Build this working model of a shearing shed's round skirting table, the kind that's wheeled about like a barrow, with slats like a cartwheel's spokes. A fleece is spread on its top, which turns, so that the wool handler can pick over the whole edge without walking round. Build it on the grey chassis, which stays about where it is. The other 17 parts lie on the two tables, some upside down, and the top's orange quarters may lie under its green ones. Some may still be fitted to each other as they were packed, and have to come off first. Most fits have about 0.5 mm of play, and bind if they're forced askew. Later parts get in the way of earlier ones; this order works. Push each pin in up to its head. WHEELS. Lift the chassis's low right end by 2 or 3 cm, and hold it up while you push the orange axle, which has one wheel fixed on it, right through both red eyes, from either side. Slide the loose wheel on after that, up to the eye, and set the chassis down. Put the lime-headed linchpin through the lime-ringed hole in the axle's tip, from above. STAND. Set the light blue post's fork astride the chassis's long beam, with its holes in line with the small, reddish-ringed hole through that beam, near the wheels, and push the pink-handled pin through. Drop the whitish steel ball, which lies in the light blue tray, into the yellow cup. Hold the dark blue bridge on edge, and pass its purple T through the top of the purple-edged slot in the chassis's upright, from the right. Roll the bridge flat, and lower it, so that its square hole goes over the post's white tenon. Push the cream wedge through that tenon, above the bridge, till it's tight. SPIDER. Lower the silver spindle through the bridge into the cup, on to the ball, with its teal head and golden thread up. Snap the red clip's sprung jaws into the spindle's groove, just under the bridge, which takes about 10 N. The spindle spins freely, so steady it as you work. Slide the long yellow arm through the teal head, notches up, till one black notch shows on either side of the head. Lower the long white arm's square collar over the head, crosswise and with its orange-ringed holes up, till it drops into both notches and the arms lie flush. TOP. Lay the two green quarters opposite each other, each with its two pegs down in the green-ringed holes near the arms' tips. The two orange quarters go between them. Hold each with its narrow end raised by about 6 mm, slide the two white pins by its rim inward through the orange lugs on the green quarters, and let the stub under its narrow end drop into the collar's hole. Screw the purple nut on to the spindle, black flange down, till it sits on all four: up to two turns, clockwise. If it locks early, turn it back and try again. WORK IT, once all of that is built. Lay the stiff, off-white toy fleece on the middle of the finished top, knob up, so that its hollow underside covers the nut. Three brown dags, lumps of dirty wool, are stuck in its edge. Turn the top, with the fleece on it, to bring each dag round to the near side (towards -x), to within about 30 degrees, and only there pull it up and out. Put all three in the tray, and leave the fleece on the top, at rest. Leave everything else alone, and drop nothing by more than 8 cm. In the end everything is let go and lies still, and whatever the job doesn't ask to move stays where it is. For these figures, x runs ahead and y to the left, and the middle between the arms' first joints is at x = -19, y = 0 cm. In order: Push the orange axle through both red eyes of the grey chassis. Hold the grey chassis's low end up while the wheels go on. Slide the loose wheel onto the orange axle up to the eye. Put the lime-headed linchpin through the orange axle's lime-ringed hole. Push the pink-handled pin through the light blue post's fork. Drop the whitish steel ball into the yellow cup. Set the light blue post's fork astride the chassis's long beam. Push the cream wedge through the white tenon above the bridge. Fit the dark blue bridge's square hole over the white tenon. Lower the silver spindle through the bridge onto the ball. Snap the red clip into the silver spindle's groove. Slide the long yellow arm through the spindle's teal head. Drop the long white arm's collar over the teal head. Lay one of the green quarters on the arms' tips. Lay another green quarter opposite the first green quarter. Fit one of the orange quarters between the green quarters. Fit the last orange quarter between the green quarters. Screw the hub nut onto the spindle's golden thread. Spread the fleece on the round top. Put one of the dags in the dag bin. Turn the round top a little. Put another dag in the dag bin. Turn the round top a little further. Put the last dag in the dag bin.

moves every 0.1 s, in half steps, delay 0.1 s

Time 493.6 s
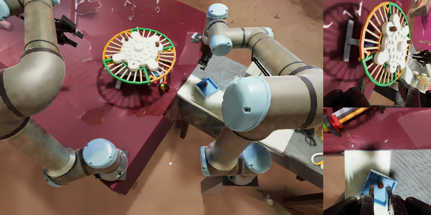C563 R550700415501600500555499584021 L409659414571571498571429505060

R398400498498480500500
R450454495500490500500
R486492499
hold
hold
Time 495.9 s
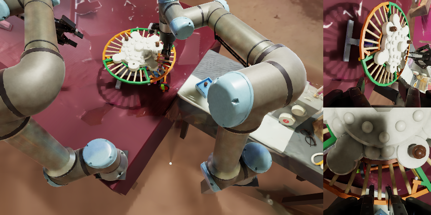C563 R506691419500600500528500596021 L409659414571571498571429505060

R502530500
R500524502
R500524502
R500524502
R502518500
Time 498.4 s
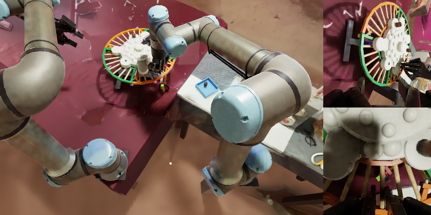C563 R497698403501600500571500571016 L409659414571571498571429505060

R475500477500524500500
R473500480500524500500
R473500480500524500500
R473500484500524500500
R471502484500524500500
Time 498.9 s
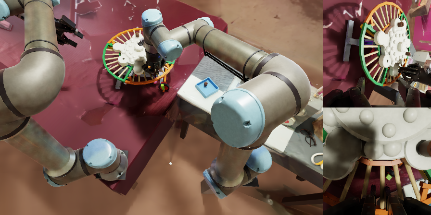C563 R491698398501600500583499556016 L409659414571571498571429505060

R471502486500524500500
R469502484500524500500
R469500486500524500500
R469500488500524500500
R469500490500524500500
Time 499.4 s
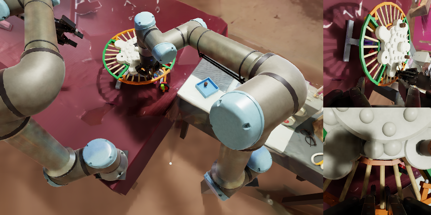C563 R485698394501600500592499540016 L409659414571571498571429505060

R469502490500524500500
R467502490500524500500
R467502492500524500500
R468500494500524500500
R468502494500524500500
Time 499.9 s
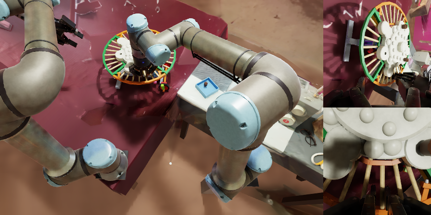C563 R478698392501600500598499522016 L409659414571571498571429505060

R468502494500524500500
R466502496500524500500
R466500498500522500500
R468502500500524500500
R468502500500524500500
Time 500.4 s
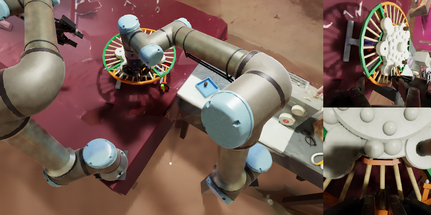C563 R470698391500600500600500504016 L409659414571571498571429505060

R468502500500524500500
R466500502500524500500
R466502504498524500500
R466502506498524500500
R468502506500524500500
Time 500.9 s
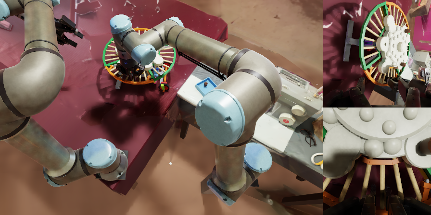C563 R462699392500600500599500483016 L409659414571571498571429505060

R468502506500524498500
R468502508500524498500
R469502510500522500500
R471502510500524500500
R477502509500518500500
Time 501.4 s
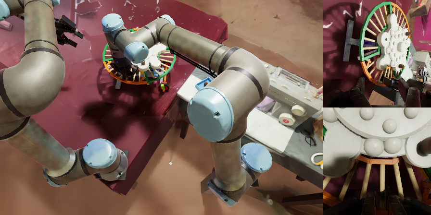C563 R456699393500600500594500467016 L409659414571571498571429505060

R477502509500518500500
R477502511500518500500
R473502512500520500500
R477502511498518498500
R481502509500516500500
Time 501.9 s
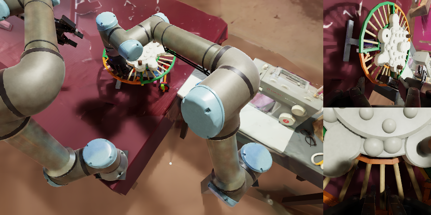C563 R451699396500600500588500453016 L409659414571571498571429505060

R483502511500516500500
R484502509500514500500
R485502511500512500500
R488502507500508500500
R490504507500508500500
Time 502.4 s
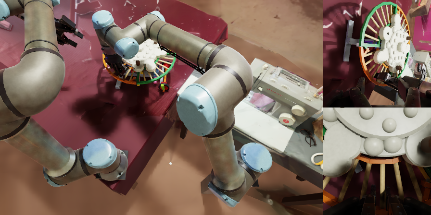C563 R447699398500600500583500444016 L409659414571571498571429505060

R494502504
hold
R500490500
R500478500
R500478500
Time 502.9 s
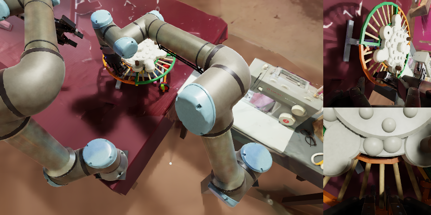C563 R446698398500600500581500442016 L409659414571571498571429505060

R500474500
R500470500
R500462500
R500464500
R500464500
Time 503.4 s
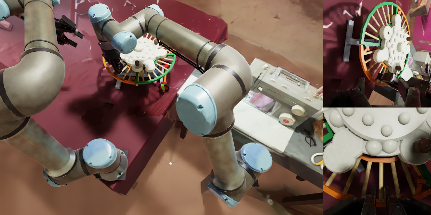C563 R446692398501600500581499442016 L409659414571571498571429505060

R500470500
R506470502500494500500
R512472505500490500500
R516468507500488500500
R518468507500488502500
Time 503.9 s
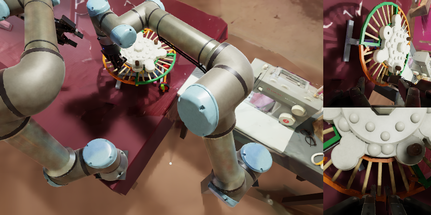C563 R447686399501600500584499445016 L409659414571571498571429505060

R514476505500492502500
R518482507500488502507
R525488509500484500507
R533486510500480502507
R533486510500480502500
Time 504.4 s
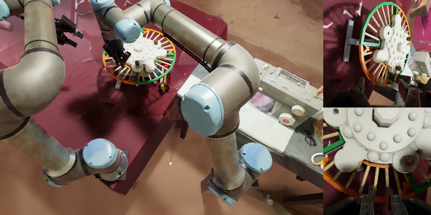C563 R452681400500600500589500454023 L409659414571571498571429505060

R525490509500484502500
R525488509502484500505
R527488508500484500505
R531486510500482502505
R529488510500482502500
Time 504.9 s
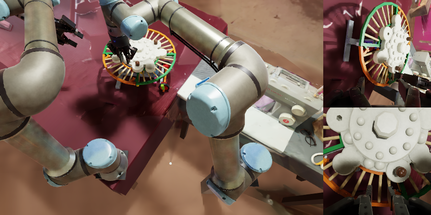C563 R457679402499600500594501467029 L409659414571571498571429505060

R526490506500484502500
R522490507502484500506
R520492507500486502506
R518492507500488500505
R518492507500490502500
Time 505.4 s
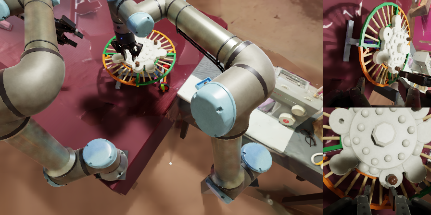C563 R463677404498600500598502479035 L409659414571571498571429505060

R516492505500490500500
R514492505500492502500
R512494505500492500500
R510494503500494500500
R512496503500494500500
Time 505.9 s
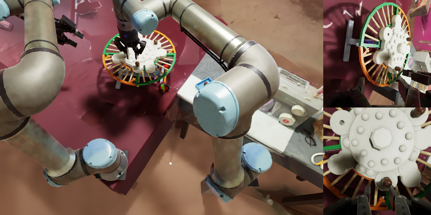C563 R465675405497600500599503486035 L409659414571571498571429505060

R510496503500494500500
R508496504
R506496502
R508496504500498502500
R508496502500496502500
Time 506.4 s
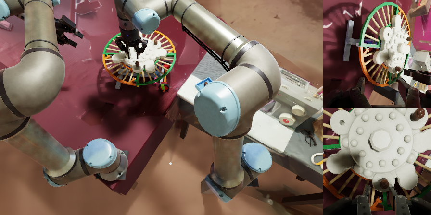C563 R467674405497600500599503489035 L409659414571571498571429505060

R506498504
R506496502500496500500
R506496504
R506496502500496500500
R506496504
